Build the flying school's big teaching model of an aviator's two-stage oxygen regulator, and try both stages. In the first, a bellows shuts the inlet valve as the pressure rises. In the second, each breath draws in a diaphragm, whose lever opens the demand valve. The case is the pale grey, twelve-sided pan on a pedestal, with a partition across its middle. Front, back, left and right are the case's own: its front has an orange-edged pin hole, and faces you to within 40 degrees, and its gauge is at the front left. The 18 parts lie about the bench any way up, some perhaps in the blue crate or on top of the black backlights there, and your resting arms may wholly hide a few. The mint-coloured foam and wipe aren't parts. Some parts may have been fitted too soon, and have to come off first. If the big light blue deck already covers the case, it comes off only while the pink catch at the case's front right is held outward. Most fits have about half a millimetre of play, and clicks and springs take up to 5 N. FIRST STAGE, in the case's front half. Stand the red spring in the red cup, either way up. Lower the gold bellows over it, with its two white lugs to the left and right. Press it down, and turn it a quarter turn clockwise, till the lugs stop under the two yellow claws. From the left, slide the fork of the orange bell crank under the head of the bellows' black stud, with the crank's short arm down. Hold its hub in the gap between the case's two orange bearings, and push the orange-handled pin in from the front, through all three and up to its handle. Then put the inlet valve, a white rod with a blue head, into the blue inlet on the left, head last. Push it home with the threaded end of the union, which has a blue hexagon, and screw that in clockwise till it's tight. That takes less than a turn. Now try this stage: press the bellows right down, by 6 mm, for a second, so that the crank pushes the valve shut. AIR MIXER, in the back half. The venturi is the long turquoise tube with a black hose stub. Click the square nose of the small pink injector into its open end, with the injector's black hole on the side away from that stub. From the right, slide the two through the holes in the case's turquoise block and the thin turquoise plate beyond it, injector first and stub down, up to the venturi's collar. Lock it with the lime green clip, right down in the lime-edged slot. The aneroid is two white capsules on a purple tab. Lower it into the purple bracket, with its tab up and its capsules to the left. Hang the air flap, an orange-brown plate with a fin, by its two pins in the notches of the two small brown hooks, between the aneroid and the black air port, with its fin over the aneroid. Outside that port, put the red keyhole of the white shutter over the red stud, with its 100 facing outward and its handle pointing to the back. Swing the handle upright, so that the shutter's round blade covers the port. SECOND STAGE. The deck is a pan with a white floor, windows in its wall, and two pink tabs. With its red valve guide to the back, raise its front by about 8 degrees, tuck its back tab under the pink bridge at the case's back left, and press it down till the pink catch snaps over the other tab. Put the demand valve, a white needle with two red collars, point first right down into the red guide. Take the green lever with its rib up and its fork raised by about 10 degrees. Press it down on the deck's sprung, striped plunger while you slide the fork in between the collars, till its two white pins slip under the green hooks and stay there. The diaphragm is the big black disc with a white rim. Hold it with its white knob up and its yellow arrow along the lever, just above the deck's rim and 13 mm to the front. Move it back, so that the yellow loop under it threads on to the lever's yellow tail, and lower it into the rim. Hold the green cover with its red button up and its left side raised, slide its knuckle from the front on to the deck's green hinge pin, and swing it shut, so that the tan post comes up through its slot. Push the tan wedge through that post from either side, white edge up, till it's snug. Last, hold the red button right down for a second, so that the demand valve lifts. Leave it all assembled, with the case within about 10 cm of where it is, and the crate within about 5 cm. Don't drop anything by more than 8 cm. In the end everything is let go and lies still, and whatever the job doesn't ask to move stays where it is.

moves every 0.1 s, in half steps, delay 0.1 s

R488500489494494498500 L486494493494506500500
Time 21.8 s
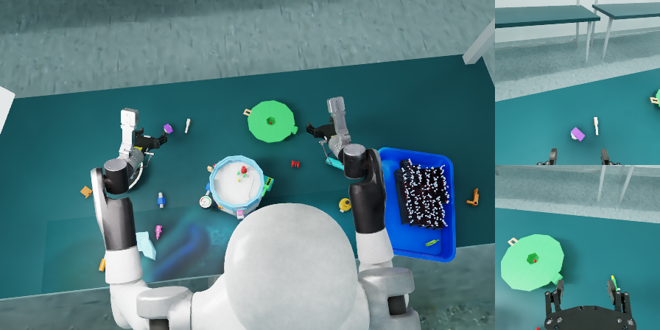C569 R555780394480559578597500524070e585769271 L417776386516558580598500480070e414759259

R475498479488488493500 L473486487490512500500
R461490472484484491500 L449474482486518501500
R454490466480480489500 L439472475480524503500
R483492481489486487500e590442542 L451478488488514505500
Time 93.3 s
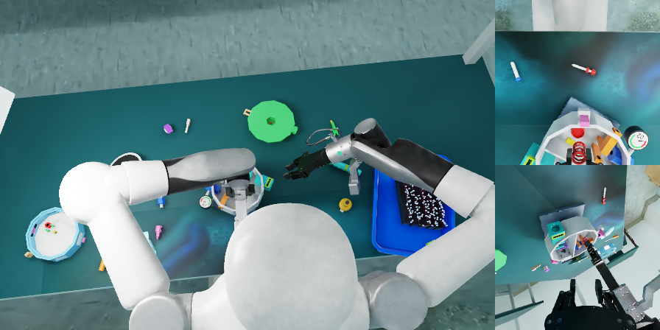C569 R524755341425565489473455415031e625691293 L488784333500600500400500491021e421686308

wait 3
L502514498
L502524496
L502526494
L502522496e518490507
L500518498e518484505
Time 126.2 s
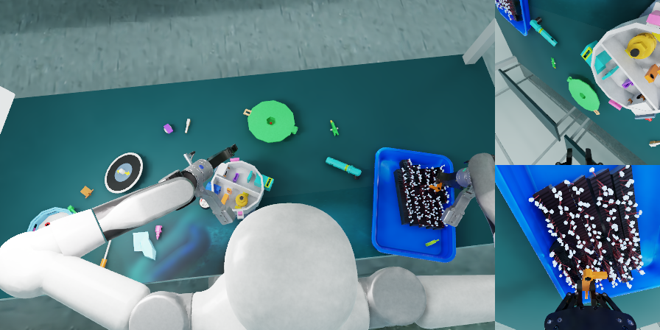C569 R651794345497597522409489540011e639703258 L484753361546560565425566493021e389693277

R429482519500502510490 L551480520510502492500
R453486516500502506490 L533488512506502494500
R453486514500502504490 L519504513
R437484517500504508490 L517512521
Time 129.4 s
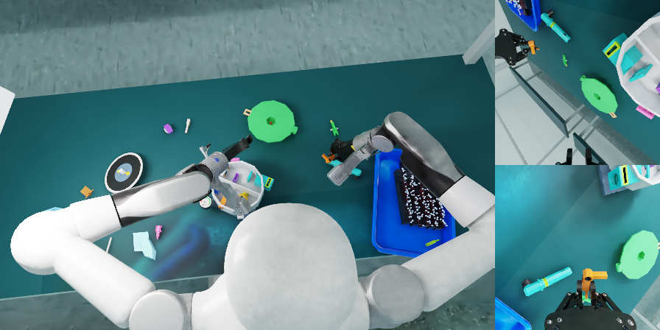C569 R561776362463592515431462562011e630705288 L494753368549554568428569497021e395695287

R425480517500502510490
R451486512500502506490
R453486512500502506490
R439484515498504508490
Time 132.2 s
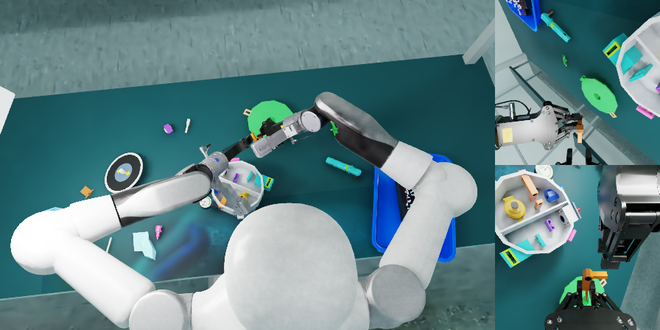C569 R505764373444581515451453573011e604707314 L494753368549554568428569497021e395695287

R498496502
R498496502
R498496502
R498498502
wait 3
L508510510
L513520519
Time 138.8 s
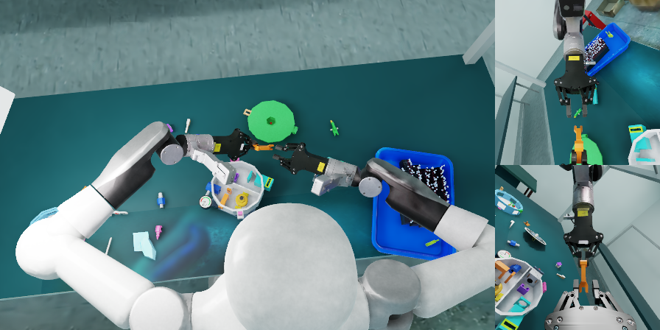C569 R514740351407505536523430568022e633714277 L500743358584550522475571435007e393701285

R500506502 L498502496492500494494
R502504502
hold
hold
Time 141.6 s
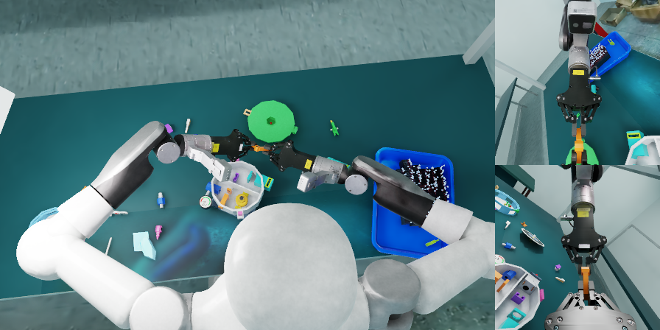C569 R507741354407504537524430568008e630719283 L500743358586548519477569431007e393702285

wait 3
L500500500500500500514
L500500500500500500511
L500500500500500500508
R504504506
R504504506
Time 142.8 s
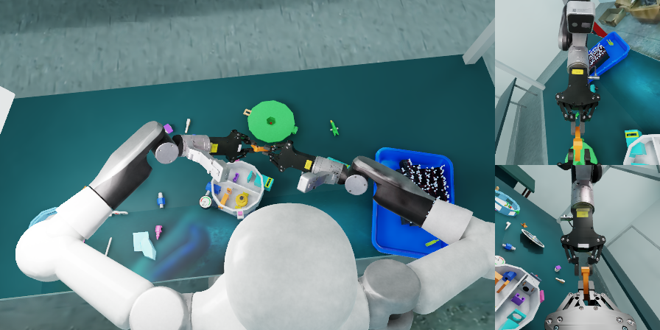C569 R506741353407504536524430568008e630719283 L498742357586548519477569431017e392702284

L484486497
L488488497
L486488497
L484486497
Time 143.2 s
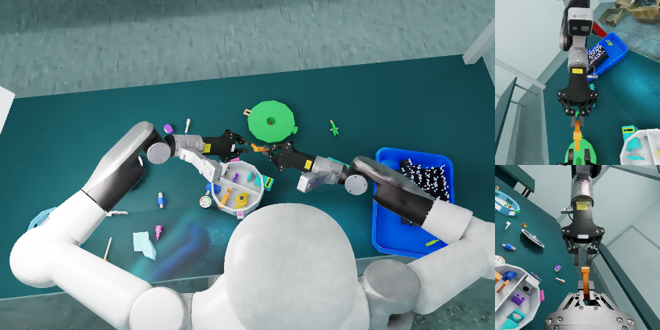C569 R506741353407504536524430568008e630719283 L494740356586548519477569431017e391701281

L486488497
L488488497
L488488497
L488490497
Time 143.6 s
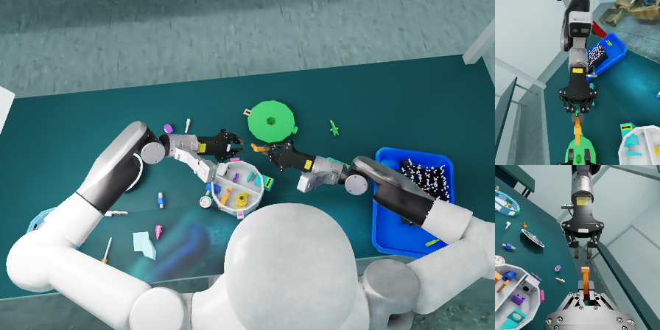C569 R506741353407504536524430568007e630719283 L491739356586548519477569431017e389701279

L494492500
L500494500
L500496500
hold
L500496500
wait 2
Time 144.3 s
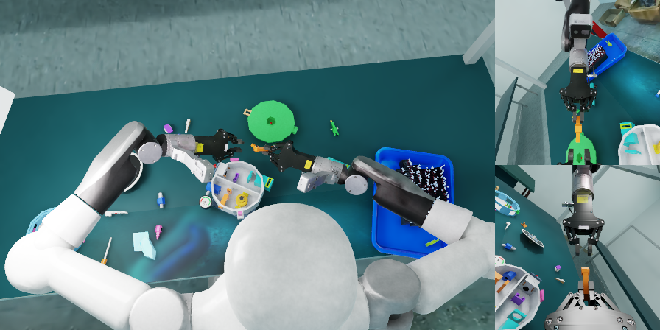C569 R506741353407504536524430568007e630719283 L490738356586548519477569431017e389700278

hold
hold
L486508503496492500516
L472516509490486500516
L453530516486478499510
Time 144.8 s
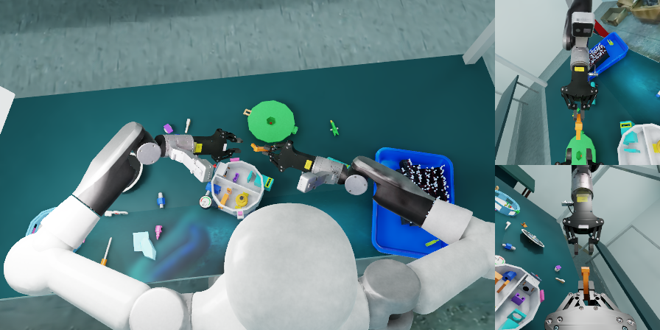C569 R506741353407504536524430568007e630719283 L488738356585548521480568429027e388700277

L443540519484472501500
L459528512488480501500
L461526510488482499500
L449534514484476499500
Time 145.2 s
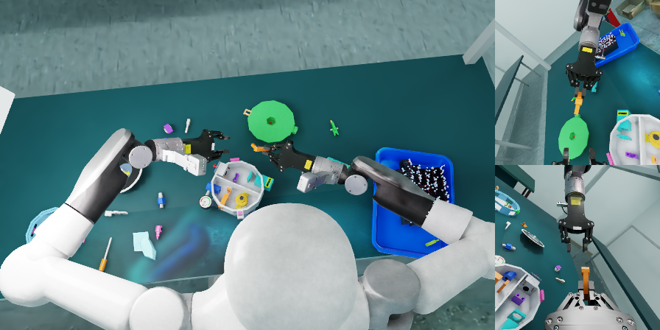C569 R506741353407504536524430568007e630719283 L479743359581550530491561421032e386701272

L455532512488480501500
L456530508488480501500
L444538507484474501500
L454534504488480501500
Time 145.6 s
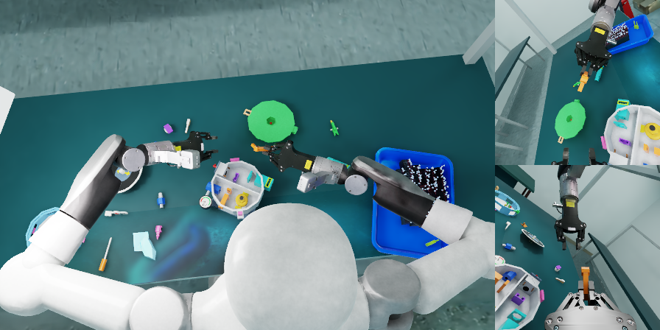C569 R506741353407504536524430568007e630719283 L469749362575554537504553415032e385701268

L454532500488480501500
L446538497484476501500
L450536498486480501500
L452536494488480501500
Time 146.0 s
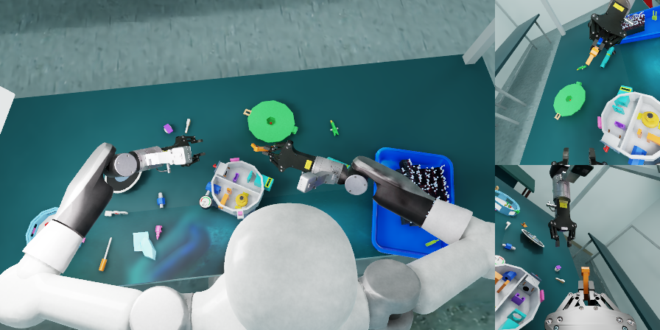C569 R506741353407504536524430568007e630719283 L459756362569559543517544412032e383702262

L442540491486476501500
L446538489486480501500
L449538488486480503500
L443540483484478503500
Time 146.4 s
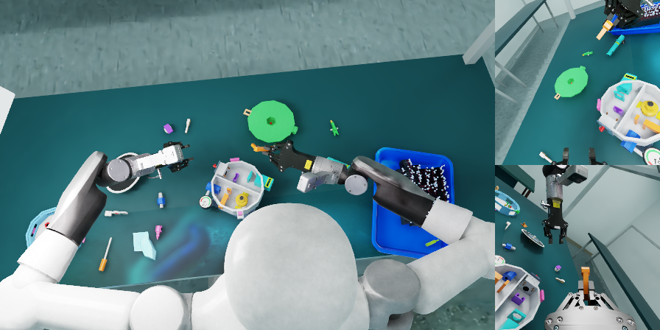C569 R506741353407504536524430568007e630719283 L448762361561564547530536412032e382702257

L447536481486480501500
L447536480486480503500
L445540475484478503500
L449536476486480503500
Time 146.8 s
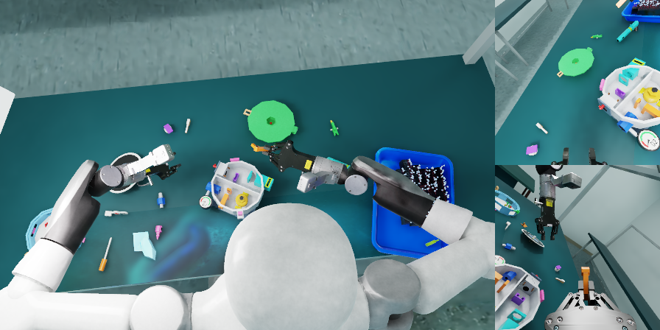C569 R506741353407504536524430568007e630719283 L437769357552570549543528414032e381701252

L447536472486480503500
L445538469484480503500
L445538467484480503500
L446534465484480505500
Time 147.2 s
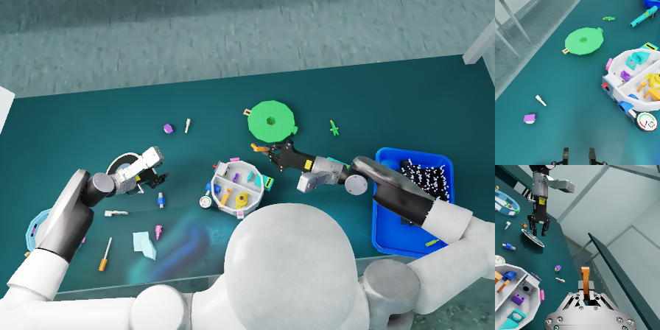C569 R506741353407504536524430568007e630719283 L426776352544576548554520419032e381701247

L444534461484480505500
L450532462486480503500
L450532458484480505500
L448532454484480505500
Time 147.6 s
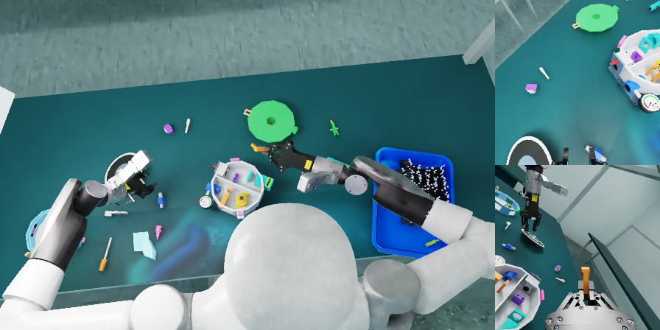C569 R506741353407504536524430568007e630719283 L417781345536582546564514425032e381700242

L450530454484480503500
L450530450484480505500
L452526448484482505500
L452526446484482505500
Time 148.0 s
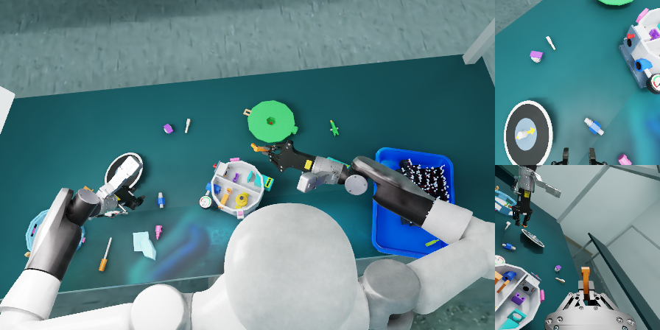C569 R506741353407504536524430568007e630719283 L406787336527588540574508433032e381700237

L472518467490490502500
L474516465490488502500e502484490
L462518450486484505500e503482484
L453526436482482507500
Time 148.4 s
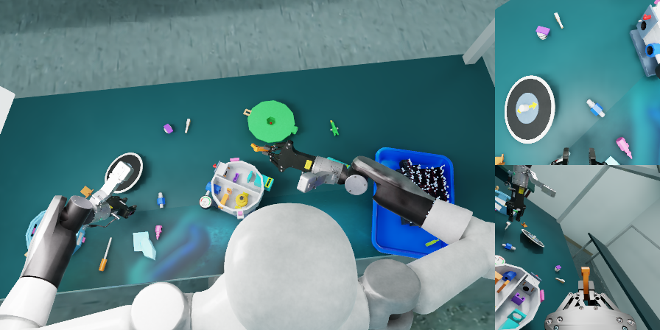C569 R506741353407504536524430568007e630719283 L399790329521591536580504441032e382698233

L472514463490488504500
L474510463490488504500
L466514446484484505500
L461516436482482505500
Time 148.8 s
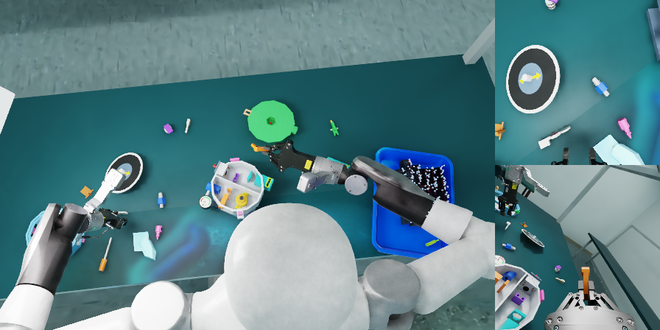C569 R506741353407504536524430568007e630719283 L391793317514595527587501450032e382696229

L478510461490490504500
L478508457490490504500
L471510441486486505500
L463510430484482505500
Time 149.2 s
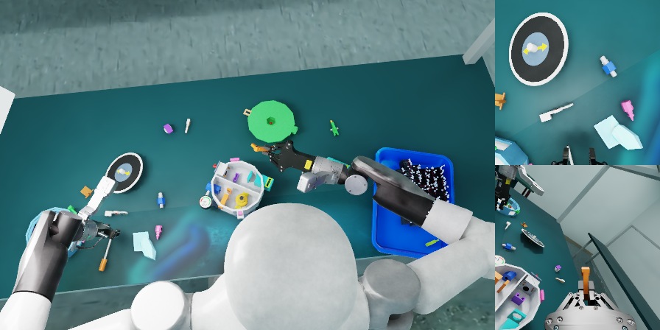C569 R506741353407504536524430568007e630719283 L385795308509598519591500459032e383694226

L478508457490488504500
L480506457488490503500
L475506441484486505500
L467506432484482505500
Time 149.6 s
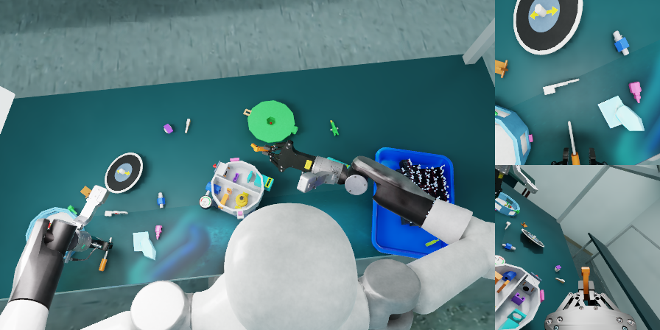C569 R506741353407504536524430568007e630719283 L381796299505599512594499467032e384693223

L480504455490490504500e504480494
L484516463492492504500e500482504
L482526463490492504500
L482526463490492504500
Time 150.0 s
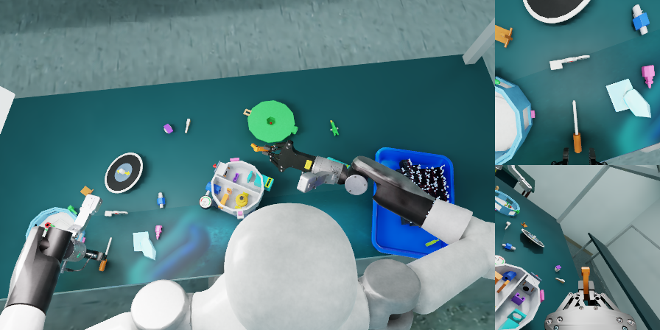C569 R506741353407504536524430568007e630719283 L376798288502600504597499476032e385690221

L487522471492494504500
L495522484
L498522492
L500520496
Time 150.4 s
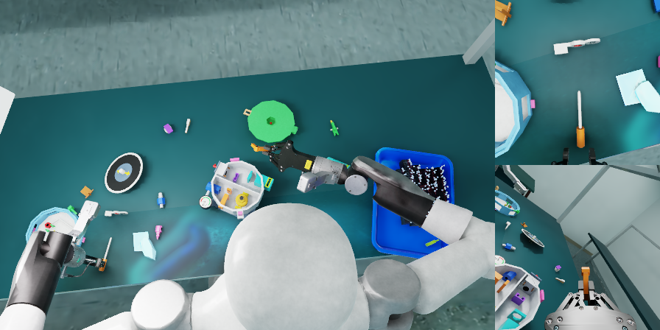C569 R506741353407504536524430568007e630719283 L374802284500600500598500480032e385690222

L498518496
L498516496
L498516496
L498516496
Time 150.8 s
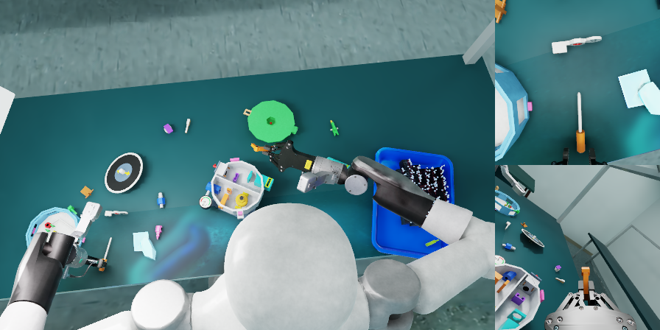C569 R506741353407504536524430568007e630719283 L374805284500600500598500480032e384691224

L498512496e497494512
L498506496e498492508
L498504496
hold
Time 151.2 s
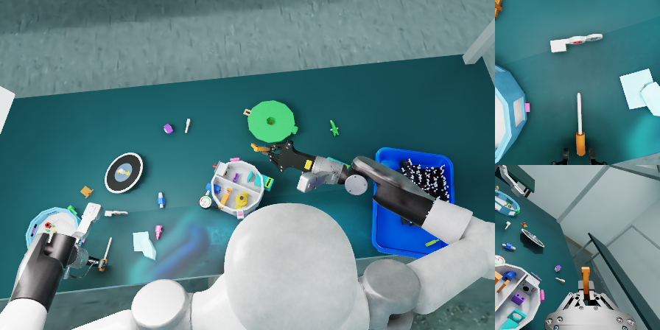C569 R506741353407504536524430568007e630719283 L374806284500600500598500480032e384691225

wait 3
L502506498498496500500
L506512498494492500500
L506518498494494500500
L504518500498496502500
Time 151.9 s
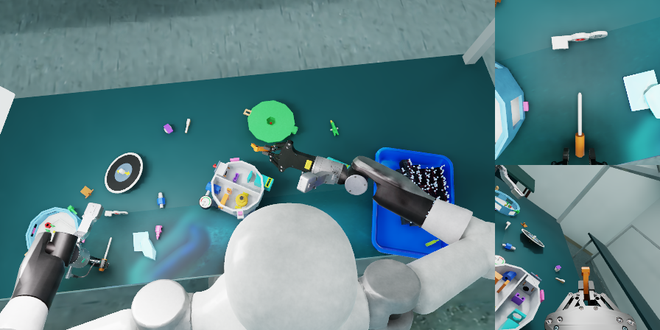C569 R506741353407504536524430568007e630719283 L374808283500600497599500483032e383692227

L502516498
L502510498
L502510500
L500514498
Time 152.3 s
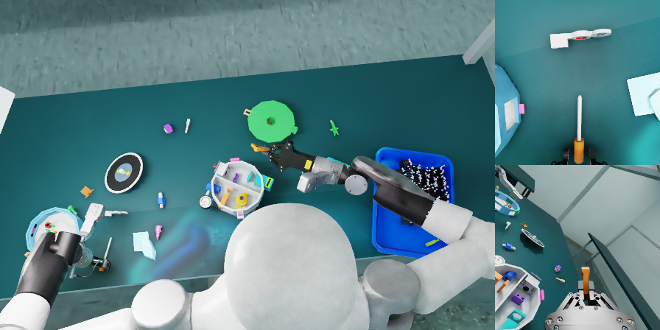C569 R506741353407504536524430568007e630719283 L375811283499600497599501485032e383693228

L502516498
L500512496
L500506498498500498468
L500502498498500500468
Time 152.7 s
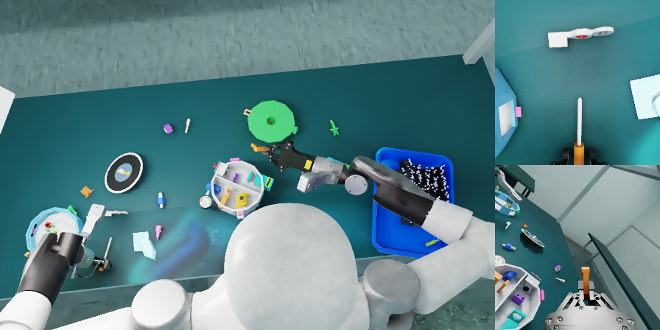C569 R506741353407504536524430568007e630719283 L375813283499600496599500485026e383694230

L500500500500500500480
L502500500500500500487
L502500500500500500487
L502500500500500500487
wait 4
R492508496492502498493 L500476498
R484518491484506493493 L500452498
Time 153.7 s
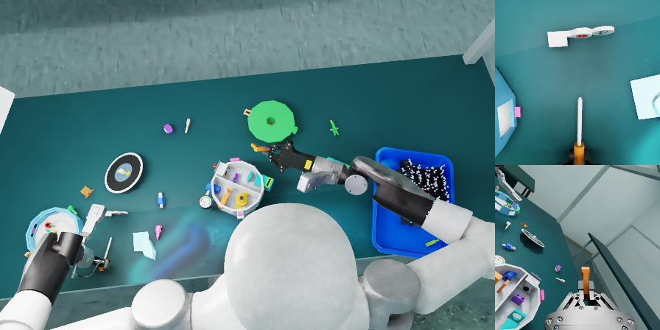C569 R506742354407505537524431568007e630719284 L375813283499600496599500485015e383693229

R477522481480506491493 L512438507500500498490
R473522479478508491493 L528436511500502494490
R479514483482506495493 L526454511
R481510483484504495494 L536464510500504494490
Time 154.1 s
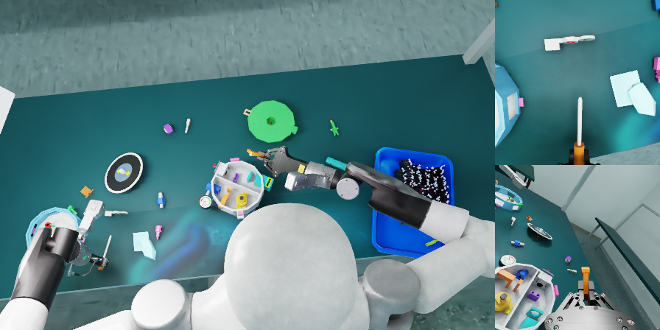C569 R502747351410516541524440576007e629719285 L379802283502600495599497484015e384690225

R481518485482506493494 L554466511498506490490e502484502
R475516481482506493494 L561464515500506490490e502482504
R483510487488504495494 L540478504498504494490
R483508487488502497494 L540480506498504494490
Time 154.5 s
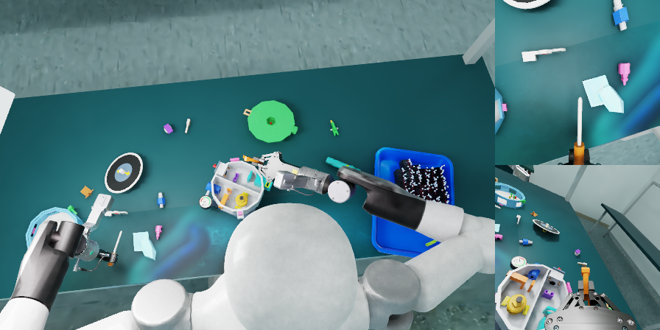C569 R499751349414526543526449582007e627721287 L389795285508600494598491481015e385688224

R481516487482506493494 L558478509496504490490
R475516483482506493494 L567474515499506488490
R481504487490504498494 L545482514500506494490e497490514
R482506489488504495494 L545488512500506494490e497490520
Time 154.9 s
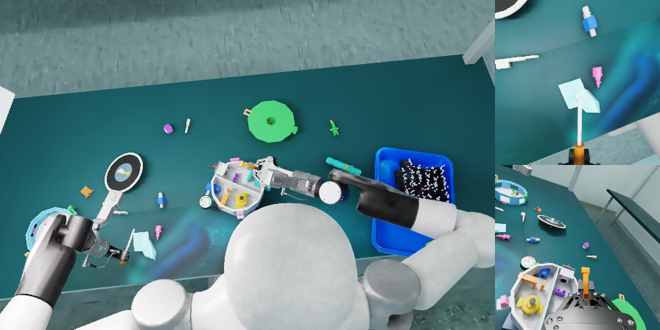C569 R495755346417535543527458587007e625722290 L400790287514599492596484479015e384689225

R481514487482506493494 L562494507496506490490
R475512485482506495494 L572492511497508488490
R482506489490504498494 L550492510498506492490
R482508489488504495494 L548498506498506492490
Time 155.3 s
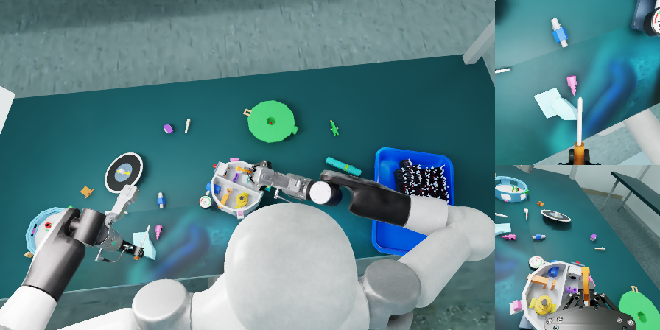C569 R492759344421544542530468590007e621725294 L412788289521597490594477475015e383689229

R481516487482506493494 L562500509496506490490
R475514485482506493494 L574500511497506488490
R482508491488504495494 L550502504498506492490
R482508491488504497494e475524511 L550502504498506490490
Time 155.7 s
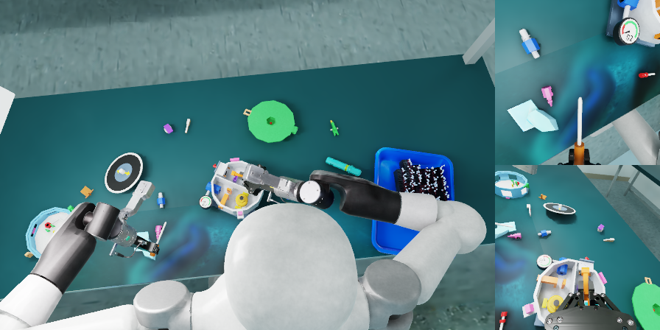C569 R489763341425553540532477592007e616728298 L424788291527595488591470472015e382690235

R482518491482508493494e467530514 L562500509497506488490
R477520485480508493494 L574502509497508488490
R482510491488504497494 L550506500496506492490
R482512491488504497494 L552504500494506490490
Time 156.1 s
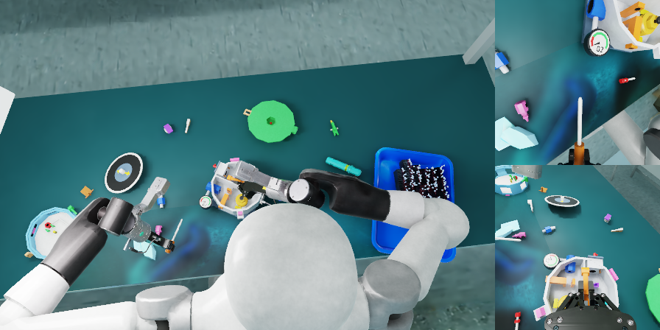C569 R485766339429561537536486592007e610733301 L436788293534593486588464469015e381694240

R482520489482508493494 L564502503501502488490
R484510491488504497494 L544504498500500492490
R492500498 L516500499
hold
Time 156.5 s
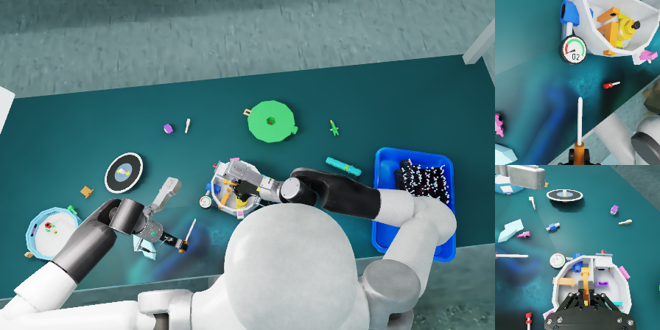C569 R483769337432566533539493592007e605736303 L445788294539591486585458468015e381700242

hold
hold
R500496502
hold
hold
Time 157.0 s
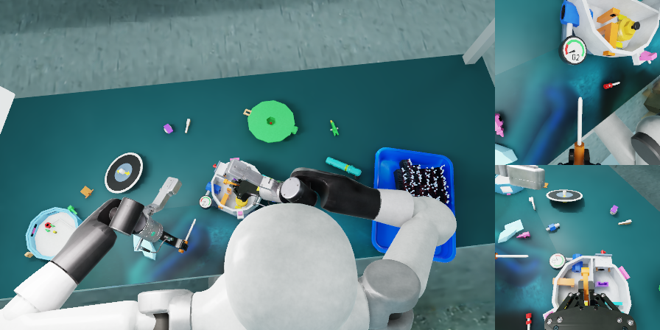C569 R483769337432566533539493592007e605736303 L445788294539591486585459468015e381700242

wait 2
R494508496494502496494
R488516491486504493494
R484530491490502496494
R490538498494502498494e490498508
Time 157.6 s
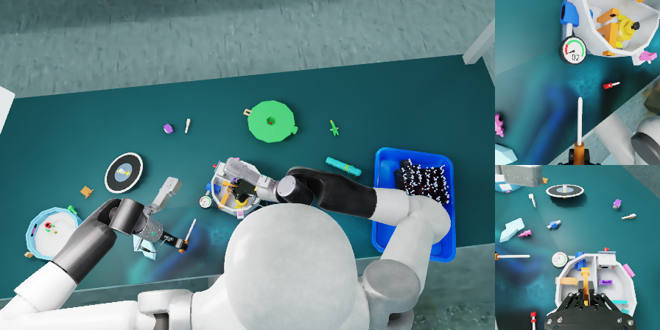C569 R481771336435569531540497591007e602737304 L445788294539591486585458468015e381700242

R496540494494502498494e496492508
R500530500
R500526500
R500522498
